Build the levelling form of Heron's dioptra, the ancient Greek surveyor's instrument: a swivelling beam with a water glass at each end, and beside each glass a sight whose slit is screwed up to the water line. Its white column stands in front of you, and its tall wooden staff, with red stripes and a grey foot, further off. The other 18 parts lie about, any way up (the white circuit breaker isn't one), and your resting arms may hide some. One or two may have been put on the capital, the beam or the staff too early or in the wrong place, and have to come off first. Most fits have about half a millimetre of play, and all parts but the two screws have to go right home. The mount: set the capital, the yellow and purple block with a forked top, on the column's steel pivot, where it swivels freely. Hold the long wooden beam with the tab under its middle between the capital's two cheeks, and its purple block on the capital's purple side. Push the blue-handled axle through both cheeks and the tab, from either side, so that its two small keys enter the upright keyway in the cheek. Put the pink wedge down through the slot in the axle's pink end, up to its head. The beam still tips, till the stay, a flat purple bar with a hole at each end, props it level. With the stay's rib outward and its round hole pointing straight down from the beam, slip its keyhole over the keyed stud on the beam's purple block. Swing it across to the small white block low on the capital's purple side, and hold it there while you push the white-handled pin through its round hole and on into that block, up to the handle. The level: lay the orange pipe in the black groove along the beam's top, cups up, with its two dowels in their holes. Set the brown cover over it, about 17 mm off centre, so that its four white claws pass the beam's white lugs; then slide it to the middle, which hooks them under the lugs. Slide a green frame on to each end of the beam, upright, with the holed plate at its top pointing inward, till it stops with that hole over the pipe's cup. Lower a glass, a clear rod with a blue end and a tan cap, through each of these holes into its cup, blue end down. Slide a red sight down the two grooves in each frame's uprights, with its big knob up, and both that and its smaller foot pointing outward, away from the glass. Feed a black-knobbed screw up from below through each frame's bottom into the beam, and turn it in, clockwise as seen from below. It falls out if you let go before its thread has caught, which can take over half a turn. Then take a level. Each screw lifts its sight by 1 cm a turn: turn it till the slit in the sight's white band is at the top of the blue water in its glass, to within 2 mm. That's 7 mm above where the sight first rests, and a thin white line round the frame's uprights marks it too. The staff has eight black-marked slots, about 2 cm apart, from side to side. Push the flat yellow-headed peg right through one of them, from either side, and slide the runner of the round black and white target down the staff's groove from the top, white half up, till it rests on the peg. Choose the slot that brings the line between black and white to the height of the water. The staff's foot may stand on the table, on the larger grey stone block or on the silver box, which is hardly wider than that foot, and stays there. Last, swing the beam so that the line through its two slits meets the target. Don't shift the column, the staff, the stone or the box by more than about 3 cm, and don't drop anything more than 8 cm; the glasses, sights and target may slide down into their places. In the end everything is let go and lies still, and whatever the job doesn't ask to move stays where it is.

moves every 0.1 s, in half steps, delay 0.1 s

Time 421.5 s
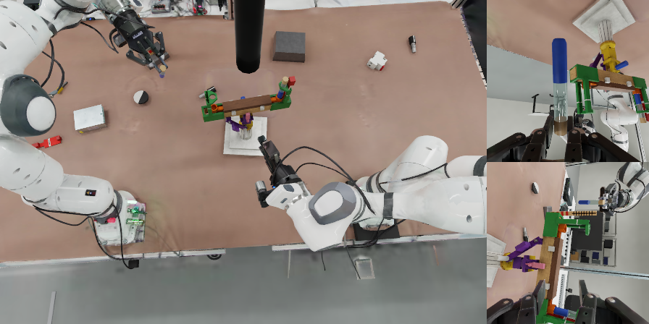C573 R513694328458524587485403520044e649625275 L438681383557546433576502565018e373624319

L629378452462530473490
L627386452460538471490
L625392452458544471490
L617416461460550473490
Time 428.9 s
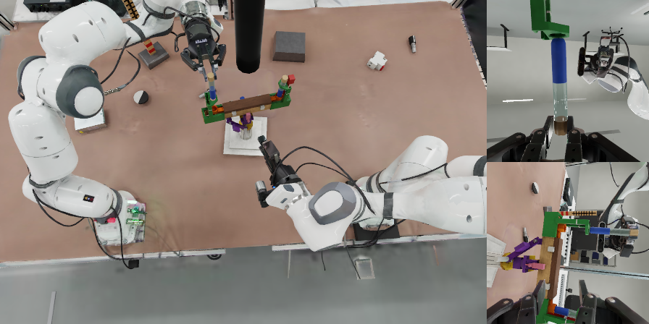C573 R513694328458524587485403520044e649625275 L477663363526500403596504526018e389642343

L498510500
L498510500
L498510500
L498510500
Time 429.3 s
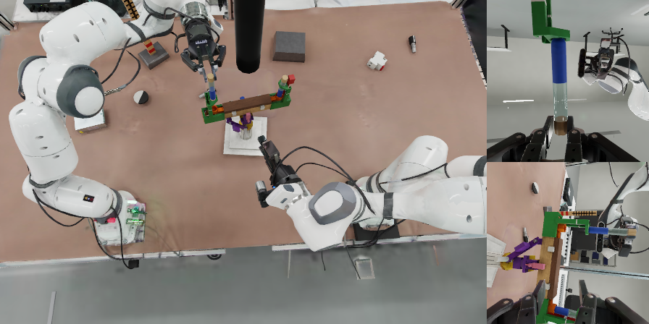C573 R513694328458524587485403520044e649625275 L476664363526500403597504526018e389643343

L498510498
L500506498
L500504498
hold
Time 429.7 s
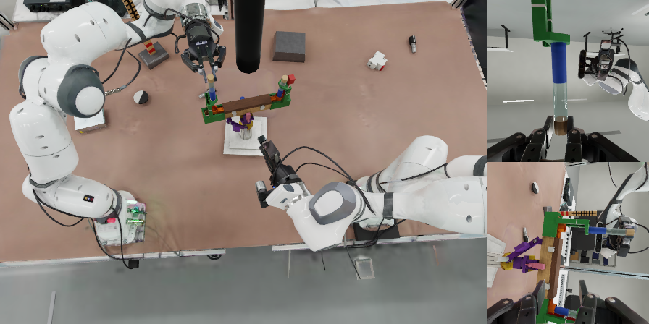C573 R513694328458524587485403520044e649625275 L476665363525500403597504525018e389643343

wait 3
L498516498
L498528498
L498540498
L498544498
L498546496
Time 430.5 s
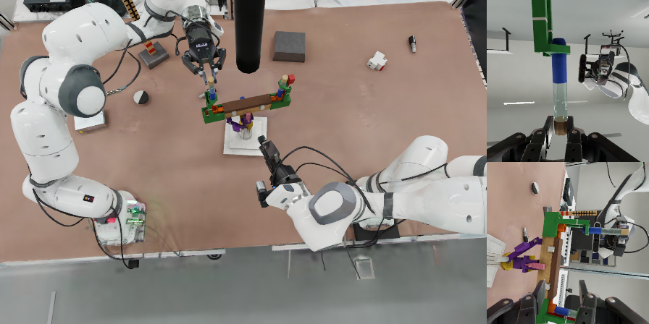C573 R513694328458524587485403520044e649625275 L476669363525502403597504525018e389644344

L498546496
L496546494
L496544494
L496544494496496500490
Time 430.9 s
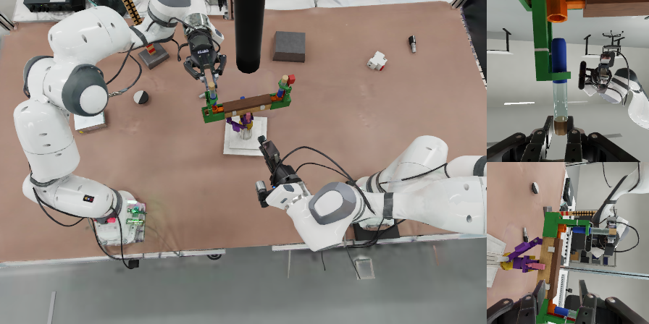C573 R513694328458524587485403520044e649625275 L476676363525501403597504525018e390645345

L496544494
L498530494
L499516492
L499506492
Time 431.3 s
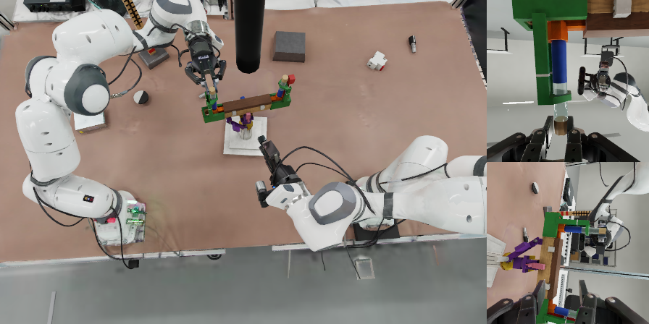C573 R513694328458524587485403520044e649625275 L475682364526500403596504526018e390646346

L498502494
L498502494
L498502494
L498502494
L500500494
L500498496
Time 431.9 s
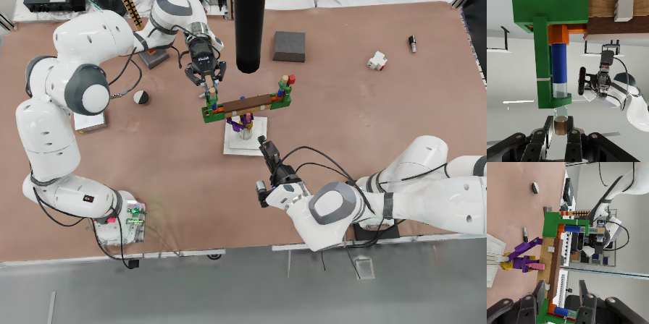C573 R513694328458524587485403520044e649625275 L475683363526499403596505526018e390646346

L498496496
L498494496
L498492498
L498494498
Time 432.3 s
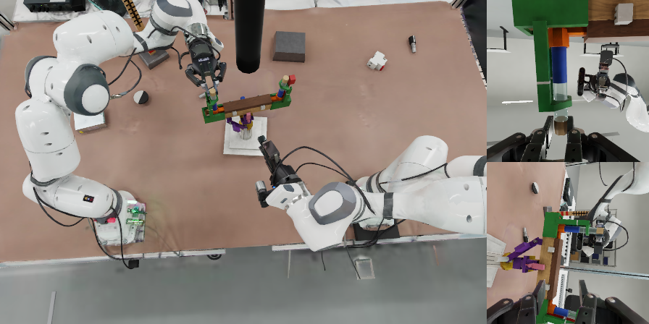C573 R513694328458524587485403520044e649625275 L476683363527499404596505526018e390646346

L498494500
hold
hold
hold
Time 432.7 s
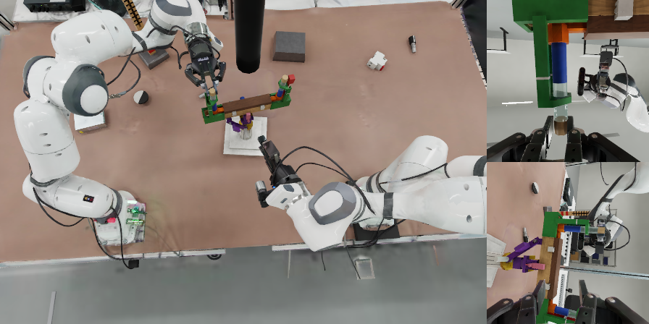C573 R513694328458524587485403520044e649625275 L475682363527500404596505527018e390645345

hold
L500508500
L500514500
L500514500
L500512500
L500508502
L500506502
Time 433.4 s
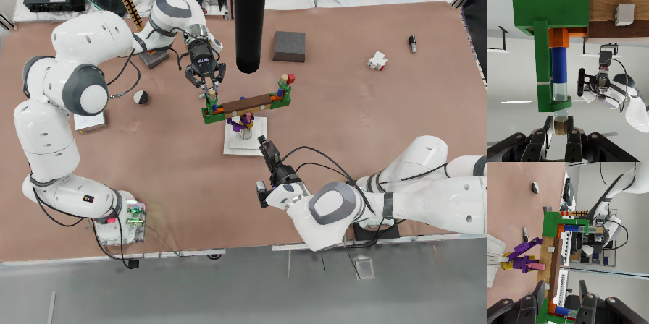C573 R513694328458525587485403520044e649625275 L475684362527499404596505527018e390645345

L500504502
L500504502
L500504502
L500504502
L500504502
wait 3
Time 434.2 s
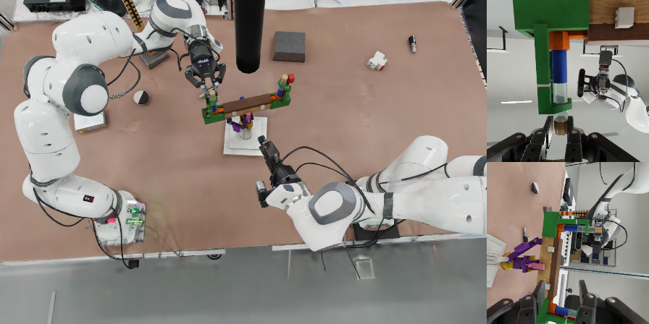C573 R513694328458524587485403520044e649625275 L475684362527499404596505527018e390645345

hold
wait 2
L502498502500500500526
L502498502500500500526
L502498502500500500526
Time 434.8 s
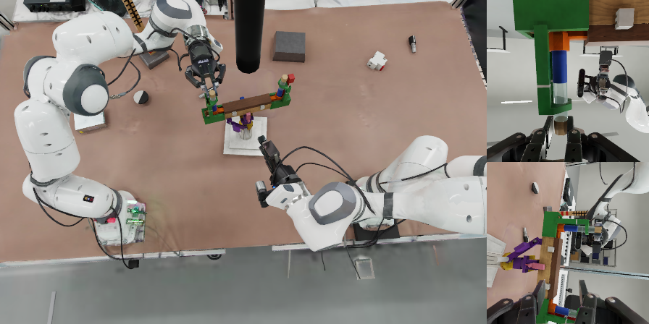C573 R513694328458524587485403520044e649625275 L475684362527499404596505527022e390646345

L500498502500500500517
L500498502500500500505
hold
hold
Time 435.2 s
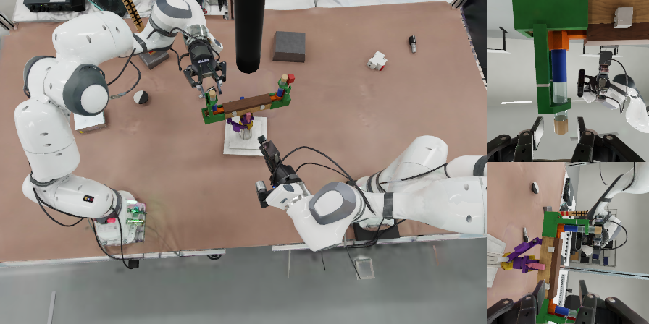C573 R513694328458524587485403520044e649625275 L475684363527499404596504527044e390646346

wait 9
L498500506500500502515
L497500512500500502515
L488502531500500500514
L479504549502498498500
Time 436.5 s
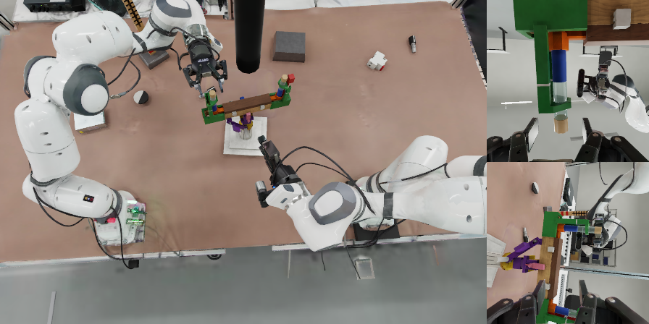C573 R513694328458524587485403520044e649625275 L475684363527500404596504527057e389646346

L460512568507492490500
L443522578513486485500
L417536581524476475500
L399548578532470466500
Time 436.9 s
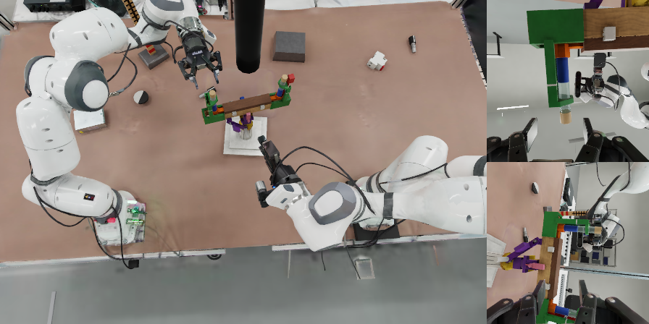C573 R513694328458524587485403520044e649625275 L470686373532503405595499532058e386648349

L383558573542464463500
L378564562549460461500
L371566548552462465500
L369564540556464468500
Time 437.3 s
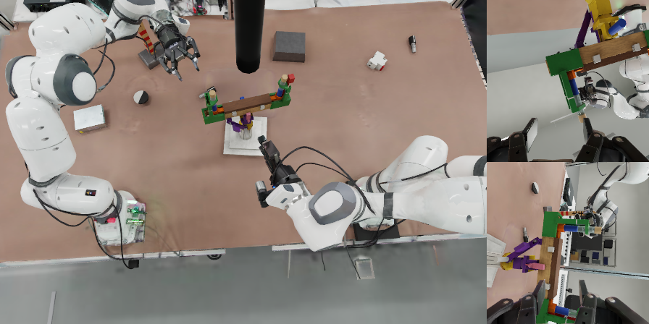C573 R513694328458524587485403520044e649625275 L452696388549512414586474544058e377647349

L368562532558468472500
L366562527558470476500
L364564523557476480500
L362564521557478482500
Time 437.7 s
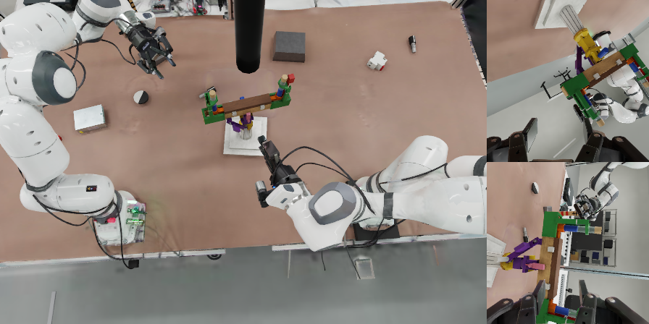C573 R513694328458524587485403520044e649625275 L430707398564526428573449546058e368641344

L360562519557482484500
L359562517557484486500
L357560511557486490500
L355558507557490492500
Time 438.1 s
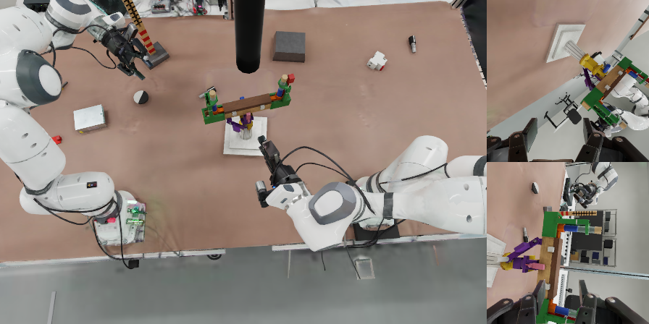C573 R513694328458524587485403520044e649625275 L407718404572538443564431535058e361637340

L354554499556492496500
L354552495556494498500
L352550489556498500500
L353550485556500502500
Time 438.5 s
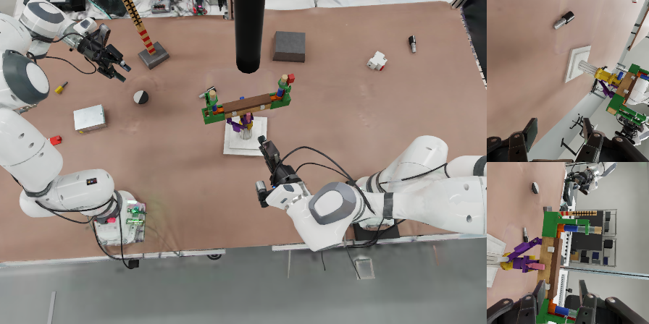C573 R513694328458524587485403520044e649625275 L383728408575550458561422516058e354636337

L353548481556502504500
L353548475554504505500
L354546467552506507500
L354544463551508511500
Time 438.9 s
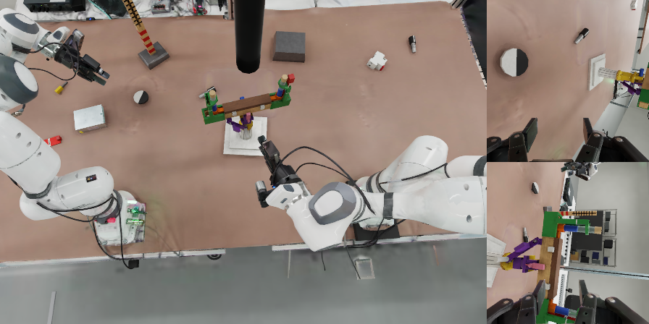C573 R513694328458524587485403520044e649625275 L359738408574561471562422494058e349635334

L354544457551510513500
L355542453549512513500
L357540445547514515500
L360540439547516517500
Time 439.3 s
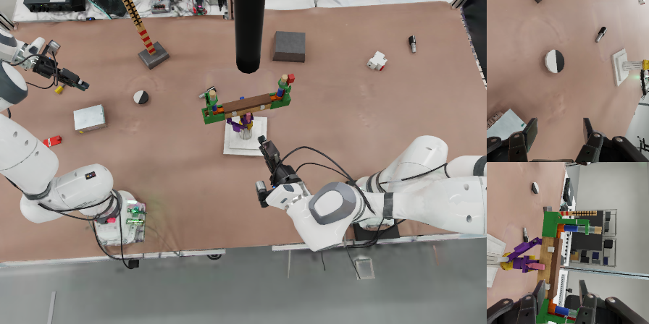C573 R513694328458524587485403520044e649625275 L334746404569571484565430471058e343635331

L362540433545520519500
L364540427543522521500
L367538421541524523500
L367538417541526525500
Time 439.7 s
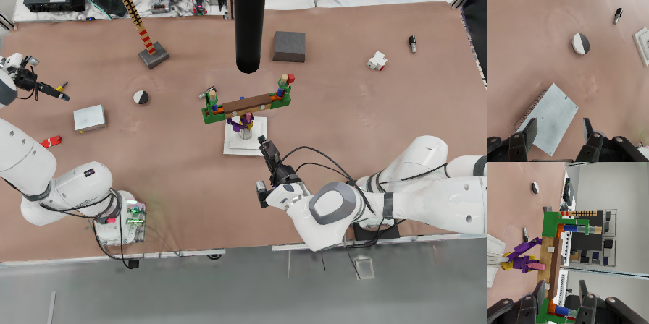C573 R513694328458524587485403520044e649625275 L311754396561579494567445450058e338635328

L372540410538528527500
L376540404536530526500
L383540394532534528500
L385540388530536530500
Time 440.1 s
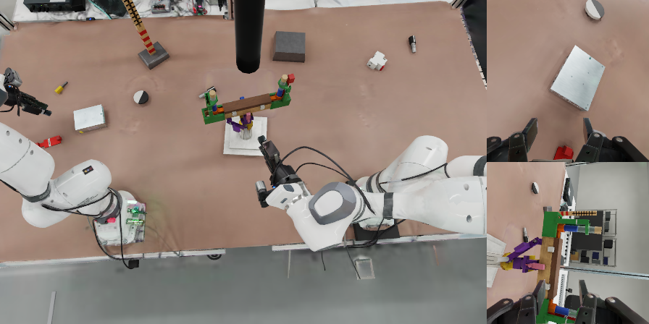C573 R513694328458524587485403520044e649625275 L288762385549587502564465431058e334635324

L391542383528540532500
L398544379528544532500
L413544382524542532500
L425542387520542529500
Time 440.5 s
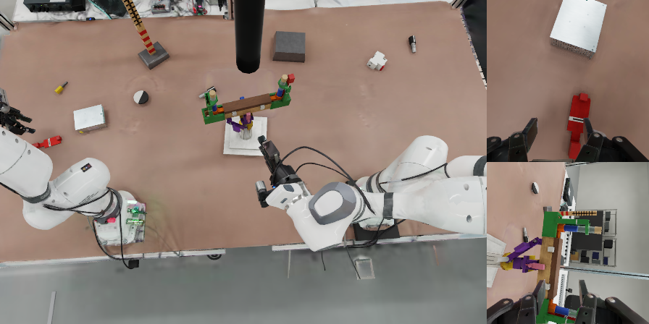C573 R513694328458524587485403520044e649625275 L269770369535593507551487415058e330635320

L450530409513532523500
L468520430509524519500
L489508457505514512500
L500502472501508508500
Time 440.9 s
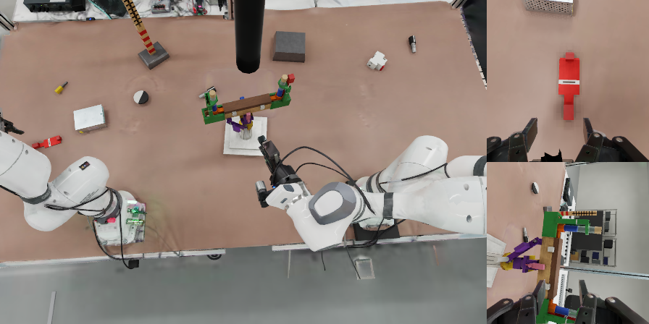C573 R513694328458524587485403520044e649625275 L260775358526596509538498407058e328635317

L507498480
L507496482
L509496483
L509496483
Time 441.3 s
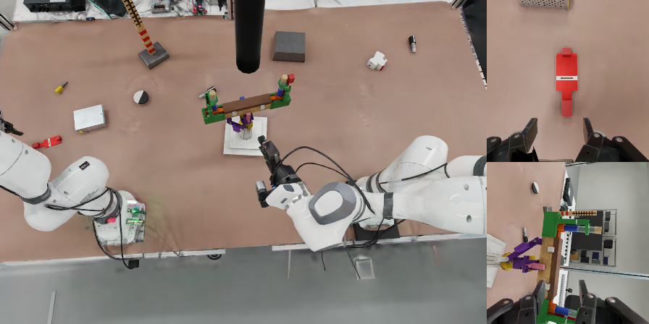C573 R513694328458524587485403520044e649625275 L259776357524597509536499407058e328635317

L509494483
L509490487
L507488492
L504488498
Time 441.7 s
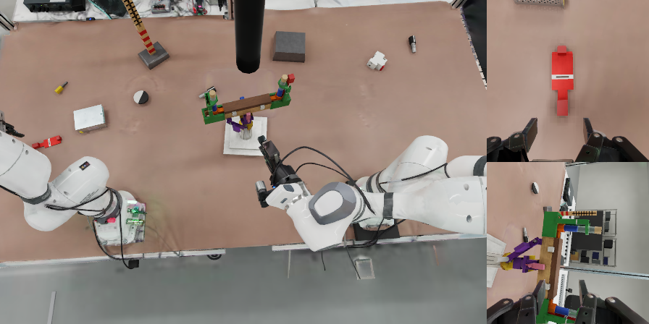C573 R513694328458524587485403520044e649625275 L259776355524597508535499406058e328635317

L502492500
hold
hold
hold
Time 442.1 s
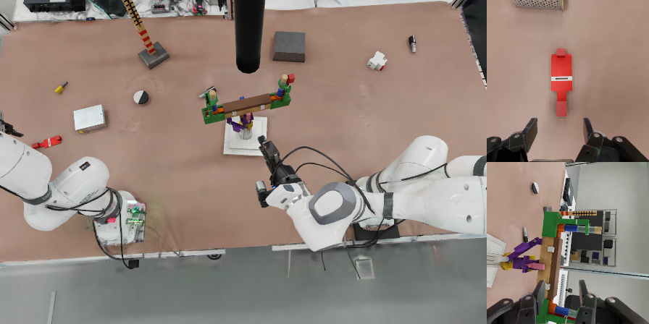C573 R513694328458524587485403520044e649625275 L260775355523597509535500406058e330633316

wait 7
L500508502
L500512502
L504522504
L507532508
L509542511
L513548513
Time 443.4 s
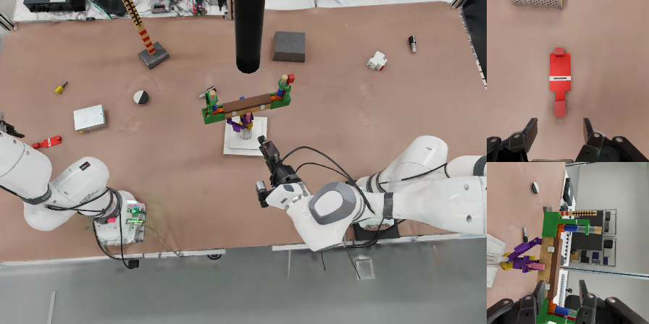C573 R513694328458524587485403520044e649625275 L260777354523597508535499406058e329634317

L513548515
L513544517
L511540517e478516501
L509536517e478514499
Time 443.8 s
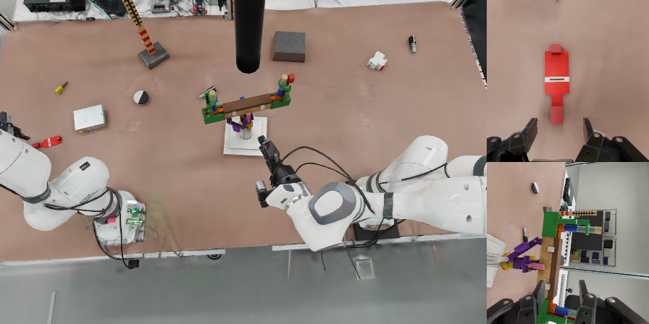C573 R513694328458524587485403520044e649625275 L262783354523597506534498406058e327636319

L509530515506496498500
L505524510504496498500
L503518508
L503514510
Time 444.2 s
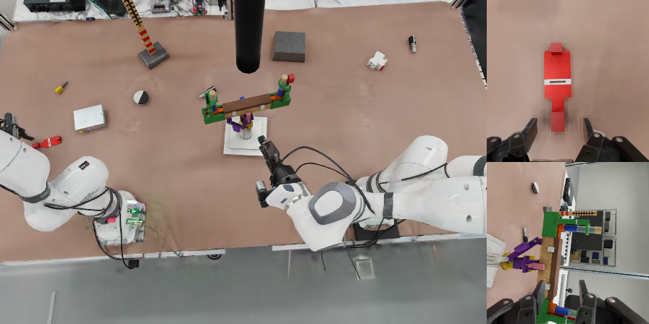C573 R513694328458524587485403520044e649625275 L263787355523597506534498406058e325638319

L503510510
L503508510504496498500e487502487
L501506510504496498500e489502487
L501506508
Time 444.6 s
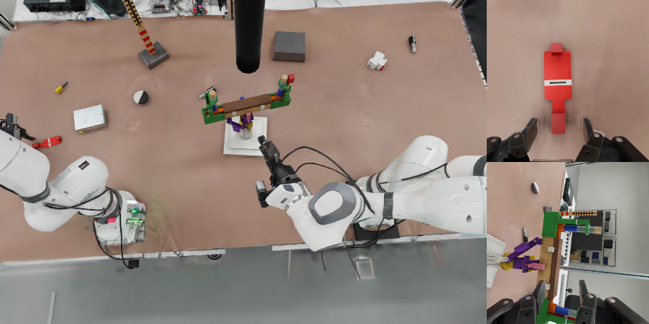C573 R513694328458524587485403520044e649625275 L263787356523597507534498406058e325638319

L500504504
L500504502
L500504502
hold
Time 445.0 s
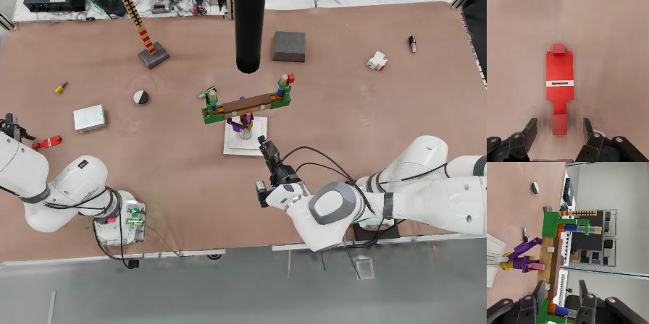C573 R513694328458524587485403520044e649625275 L263788356523597508535500406058e324638318

hold
hold
L500500500500500500460
L500500500500500500460
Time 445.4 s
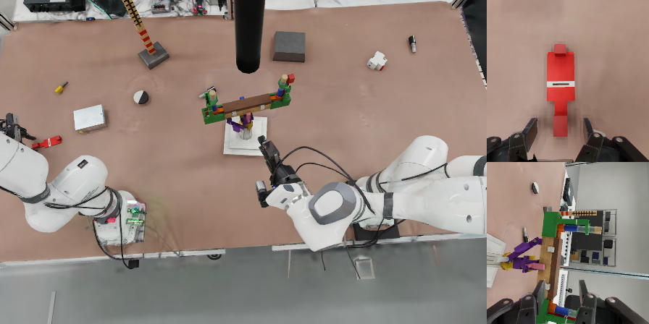C573 R513694328458524587485403520044e649625275 L264788356523597509535500406058e323639318

L498500500500500500460
L498500500500500500460
L500500500500500500474
L500500500500500500482
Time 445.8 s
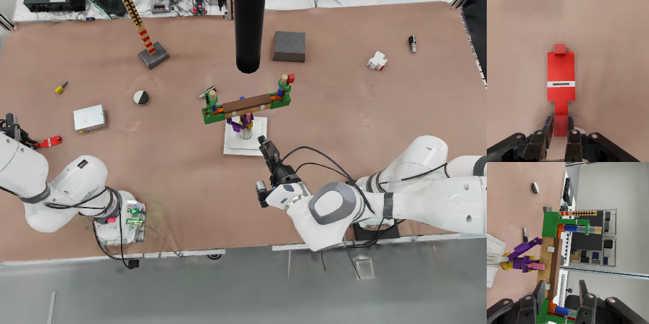C573 R513694328458524587485403520044e649625275 L263788356523597509536500407018e323639318

L500500500500500500483
L500500500500500500483
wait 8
L500492500
L500486500
L502466504
L505446510500496500490
L518422533502490500490
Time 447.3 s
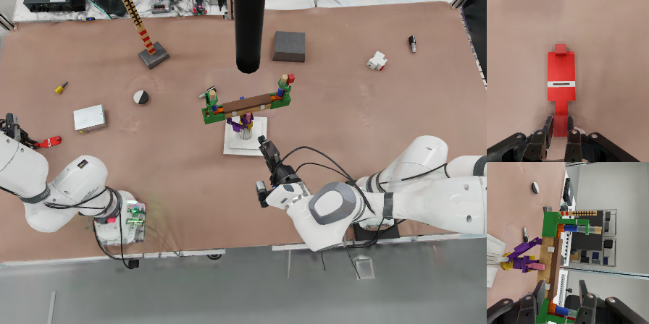C573 R513694328458524587485403520044e649625275 L263788356523597508536499407018e324638318

L533404554502484498490
L555398582504474498490
L574398601504468496490
L591404612504462496490
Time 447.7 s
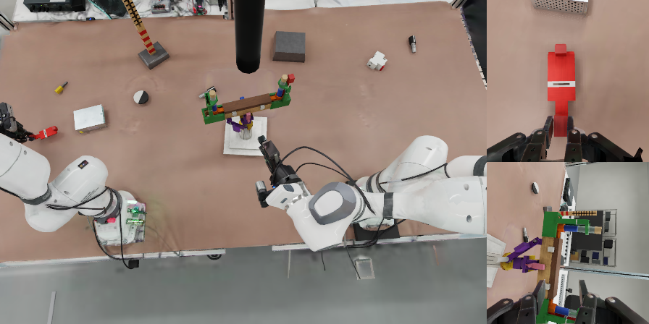C573 R513694328458524587485403520044e649625275 L264778365521597511545501411018e329634316

L603408619507458492490
L613412617509454491490
L615412616511452489490
L617412608511452489490
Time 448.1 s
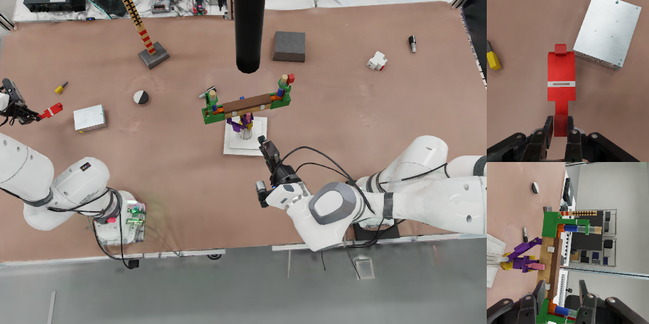C573 R513694328458524587485403520044e649625275 L277766384519597516563500422018e338629316

L620412604511452487490
L624410598511452485490
L628410592511452485490
L633410585511452483490
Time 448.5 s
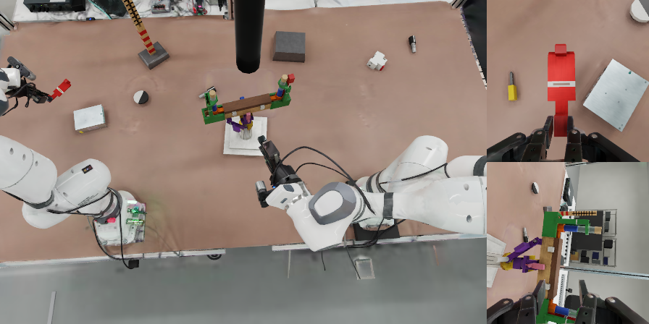C573 R513694328458524587485403520044e649625275 L293755401520595523580498440018e346625314

L637410577511454481490
L642410569512454477490
L642410563512454475490
L645410555510454473490
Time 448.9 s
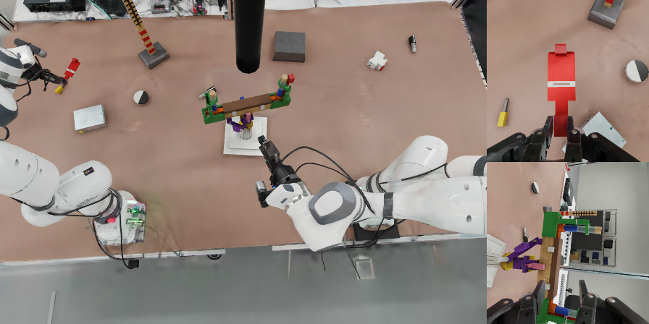C573 R513694328458524587485403520044e649625275 L312744415522592531591491460018e354622311

L647410552508456472490
L652410542506456468490
L654410536506456466490
L655410526504458464490
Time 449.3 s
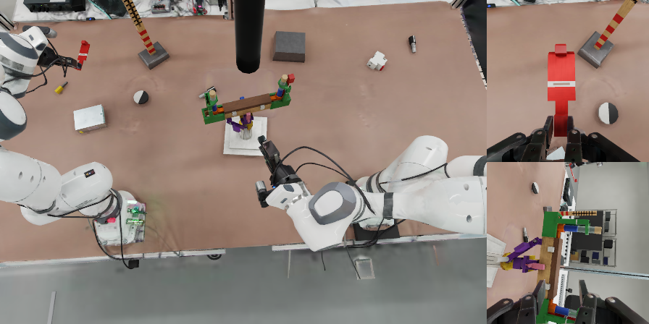C573 R513694328458524587485403520044e649625275 L333733424527589538596479482018e362620306

L655410518504458464490
L656408510502460462490
L656408502501460460490
L657408494499460458490
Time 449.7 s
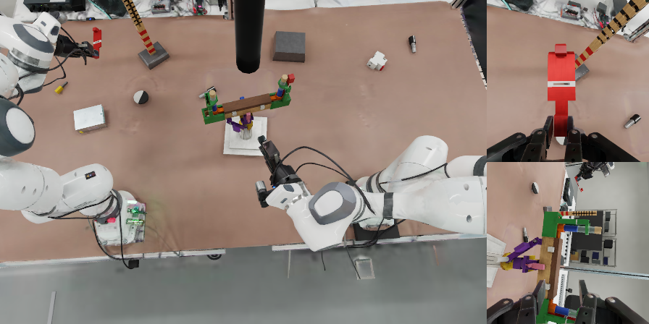C573 R513694328458524587485403520044e649625275 L356722429534584543592462502018e368618299

L657408486497462456490
L656408476493462453490
L656408468491464451490
L645414463491468453490
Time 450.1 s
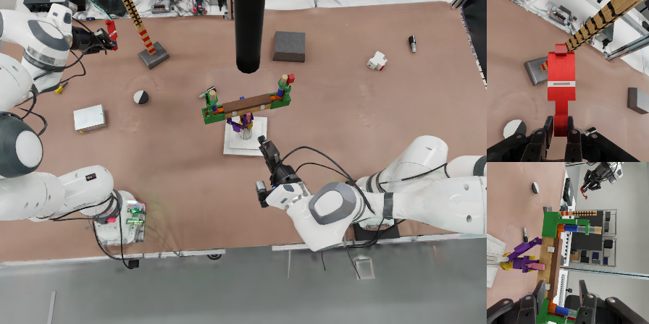C573 R513694328458524587485403520044e649625275 L379711430541578547580444522018e374618291

L635418459491472455490
L603434463494480466490
L576446467496486472490
L548460473499492480490
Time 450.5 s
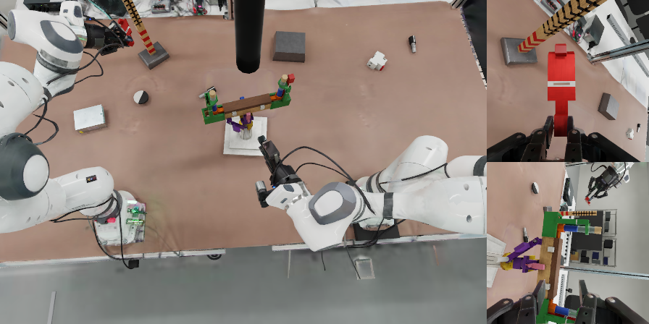C573 R513694328458524587485403520044e649625275 L396702427547573549565433536018e379618283

L529470480501496486490
L521474483503500488490
L519476485503500490490
L519474485505500490490
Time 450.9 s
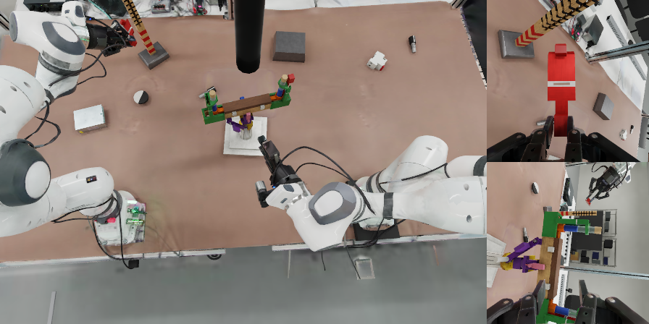C573 R513694328458524587485403520044e649625275 L399701426548572550562432539018e380618281

L519474485505500490490
L517478485505502492490
L511484487504502496490
L503490492
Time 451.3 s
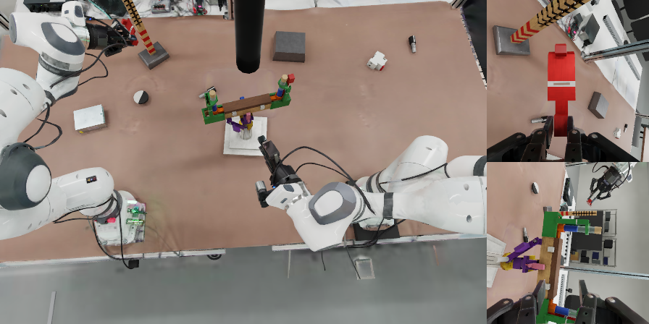C573 R513694328458524587485403520044e649625275 L401698425550570550559429539018e380619279

L498496498
hold
L498504504
L500504504
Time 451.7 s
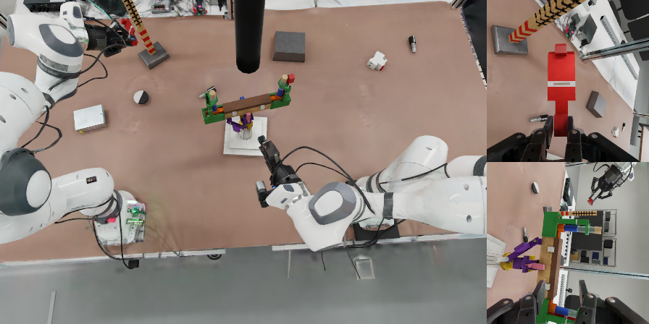C573 R513694328458524587485403520044e649625275 L401697423551569551559429538018e380619277

L502504504
L502502506
L502502506
L500502506
L500502506
L500502506
L504500504498500498490e497498508
L512496503498498496490e496500504
L528490498497496492490e494500496
